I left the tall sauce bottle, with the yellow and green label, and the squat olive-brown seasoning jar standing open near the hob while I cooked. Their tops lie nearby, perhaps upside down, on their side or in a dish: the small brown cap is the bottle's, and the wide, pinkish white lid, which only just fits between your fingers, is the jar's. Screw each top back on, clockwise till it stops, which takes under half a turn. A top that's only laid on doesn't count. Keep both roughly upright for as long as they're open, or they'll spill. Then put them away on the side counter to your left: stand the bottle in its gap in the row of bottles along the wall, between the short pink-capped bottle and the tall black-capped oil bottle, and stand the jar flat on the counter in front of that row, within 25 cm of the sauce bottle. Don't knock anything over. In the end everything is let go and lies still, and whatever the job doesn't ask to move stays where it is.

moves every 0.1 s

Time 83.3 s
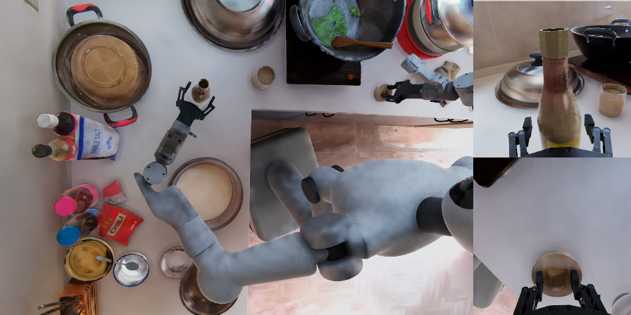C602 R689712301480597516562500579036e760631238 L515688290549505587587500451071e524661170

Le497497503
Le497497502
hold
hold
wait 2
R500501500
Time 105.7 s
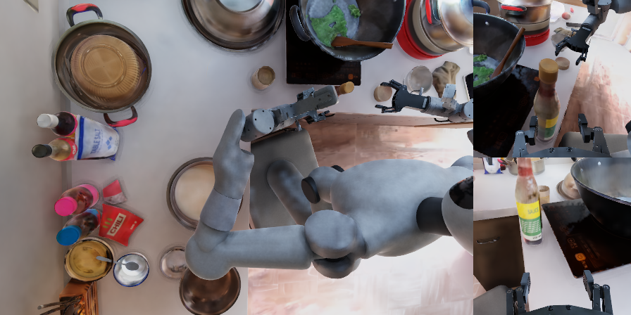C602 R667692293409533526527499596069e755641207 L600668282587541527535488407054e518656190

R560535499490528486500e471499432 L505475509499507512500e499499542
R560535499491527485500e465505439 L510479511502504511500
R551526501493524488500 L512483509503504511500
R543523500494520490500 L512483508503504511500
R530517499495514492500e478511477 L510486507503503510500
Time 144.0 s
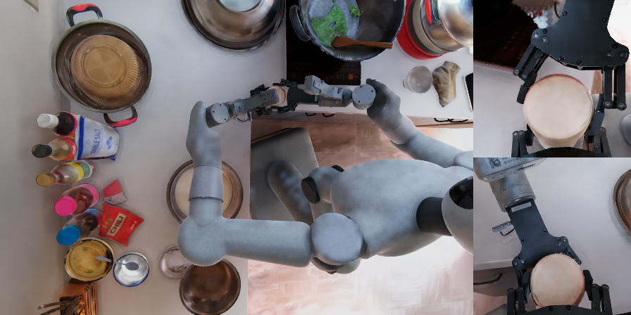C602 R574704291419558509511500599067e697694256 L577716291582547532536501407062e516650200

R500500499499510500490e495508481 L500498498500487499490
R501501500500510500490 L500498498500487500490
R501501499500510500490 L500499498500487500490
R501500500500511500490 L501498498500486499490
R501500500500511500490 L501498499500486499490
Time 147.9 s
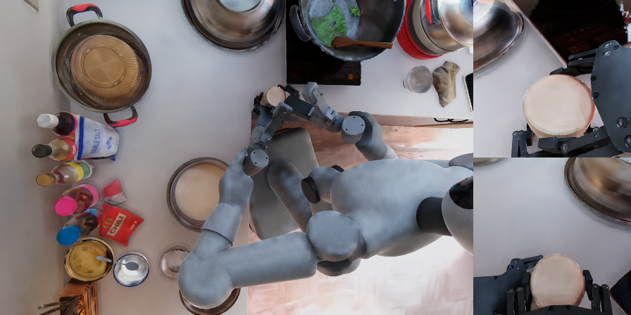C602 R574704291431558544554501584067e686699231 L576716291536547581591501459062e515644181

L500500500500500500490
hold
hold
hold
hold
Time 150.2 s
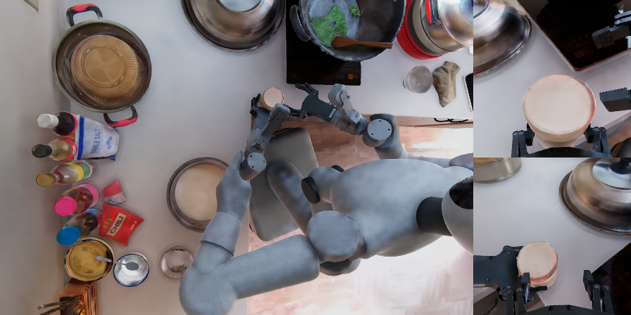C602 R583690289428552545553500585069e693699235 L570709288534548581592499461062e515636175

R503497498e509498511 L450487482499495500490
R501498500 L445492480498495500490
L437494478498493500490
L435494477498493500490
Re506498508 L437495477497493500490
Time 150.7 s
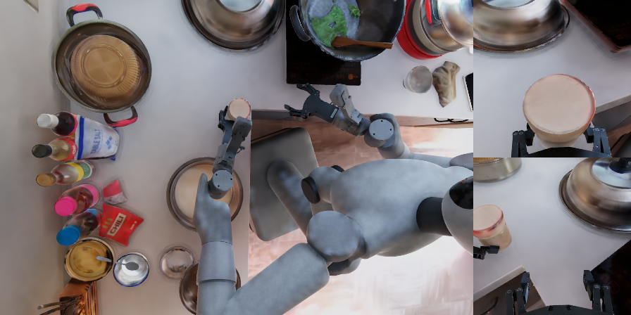C602 R584689289428552545553500585069e695699237 L541705276527551582595496470062e520621163

Re507498510 L439495478498493500490e508475492
L438494477498493500490e506477497
L437497474496494500490
L438496476497494499490
Re507497512 L440494478498494500490
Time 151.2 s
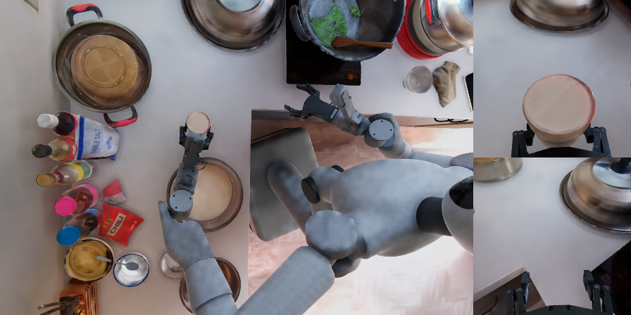C602 R584689288427552545553501585069e696698240 L510703265520554582598493481062e522613160

Re508497514 L439496475499493500490
R501500502 L437497473499492500490
L441503470500492502490
L447507470503492503490
Re508496514 L452515466504492503490e492509510
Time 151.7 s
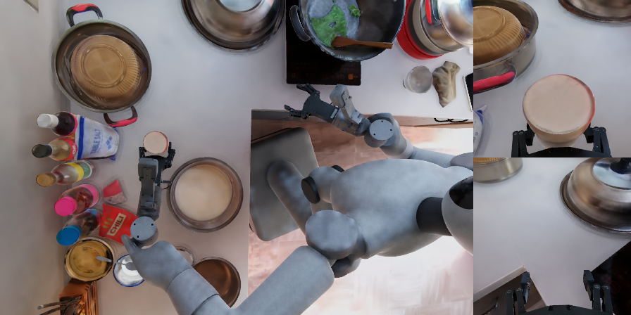C602 R584689288427552545553501585069e697697243 L481703250507552585600496494062e522615161

Re508495517 L455520463505491504490e491515513
R500499502 L468525469503493503490
L479525479501496502490
L489520491
Re509494516 L496517496
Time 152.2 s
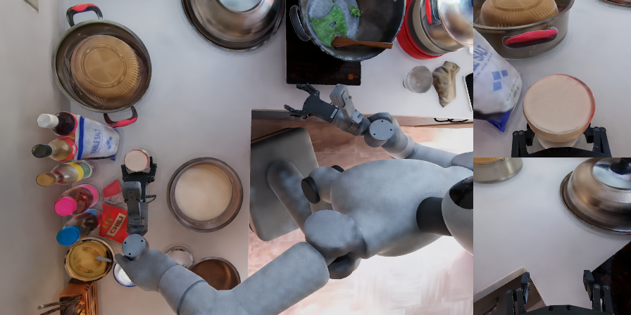C602 R584689288427552545553501585069e698697246 L468713239497548588600500503062e518622166

Re510493519 L499511499
R501500502 L500507500
L500502500
hold
hold
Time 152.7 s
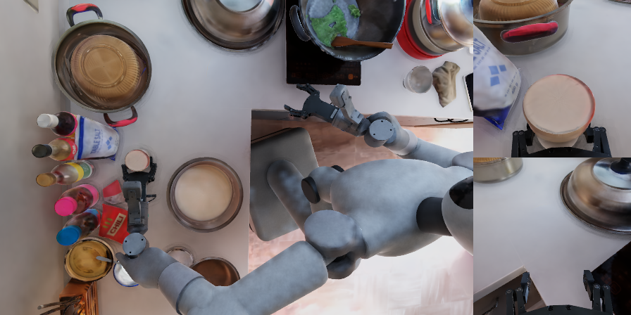C602 R584689289427552545553500585069e700695250 L467715239497547588600501503062e518625167

hold
hold
hold
hold
hold
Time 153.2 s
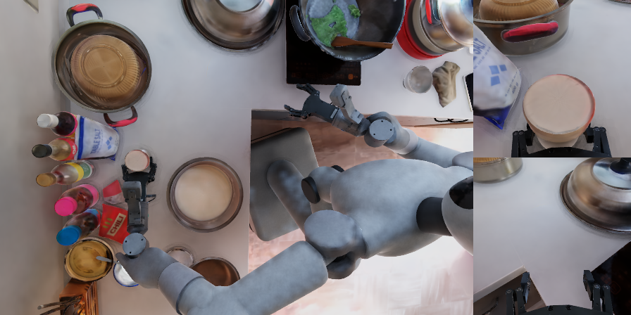C602 R584689289427552545553500585069e700695251 L467715239497547588600500503062e518625167

L500501500500499500514
L500501500500499500510
L501501500500500500509
hold
hold
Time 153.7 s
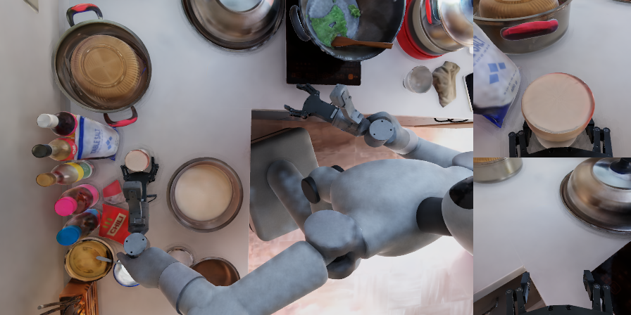C602 R584689289427552545553500585069e700695251 L468716239497548588600500503070e518624166

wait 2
L499498498
L500496495
L500492488
L500488482
L500485477
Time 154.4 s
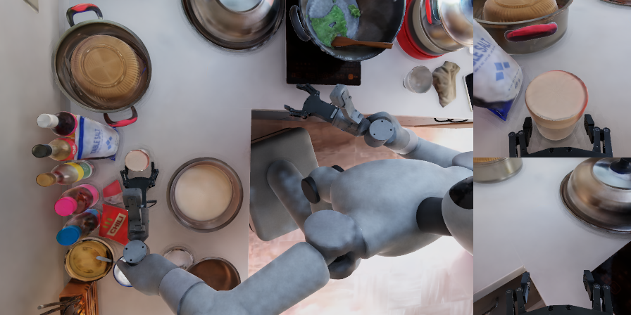C602 R584689289427552545553500585069e700695251 L468712234497547588600500503070e518621165

L500484474
L500485475
L500487478
L500491486
L499495491
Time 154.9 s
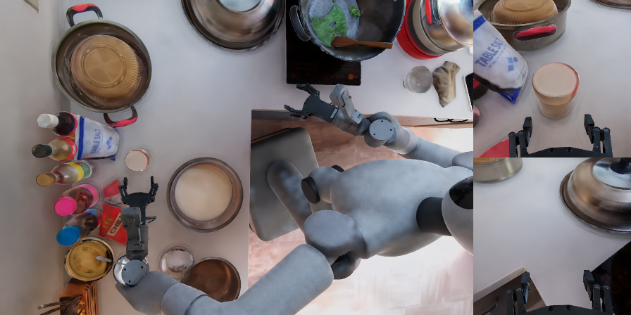C602 R584689289427552545553500585069e700695251 L468706225497547588600500503070e520615163

L500497496
L499498498
hold
hold
hold
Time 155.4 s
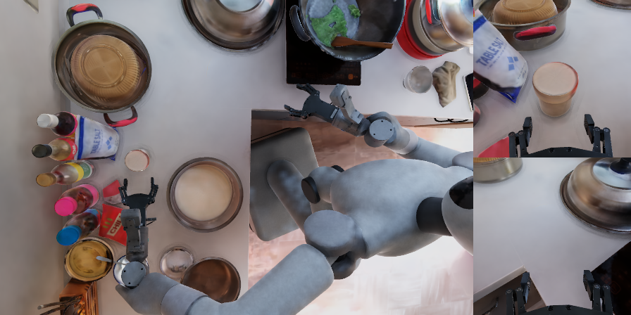C602 R584689289427552545553500585069e700695251 L468706224497547588600500503070e520615163

hold
hold
hold
hold
hold
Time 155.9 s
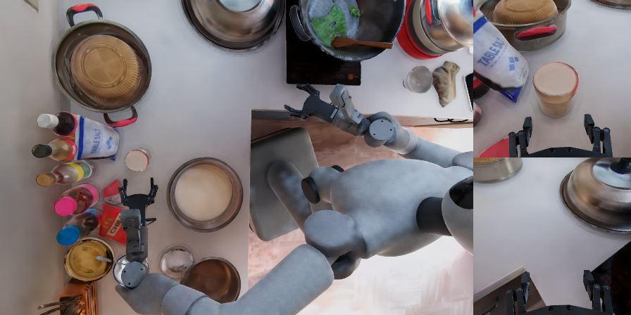C602 R584689289427552545553500585069e700695251 L468705224497547588600500503070e521615163

hold
hold
hold
hold
hold
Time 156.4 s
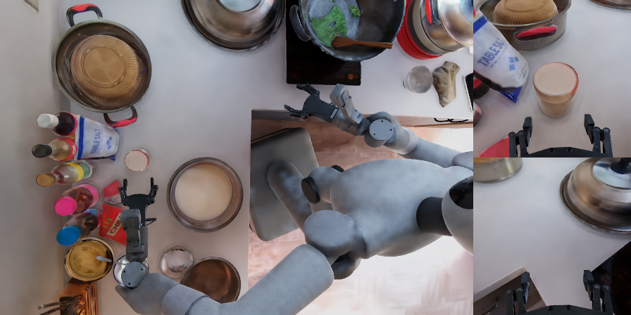C602 R584689289427552545553500585069e700695251 L468705224497547588600500503070e521615163

done
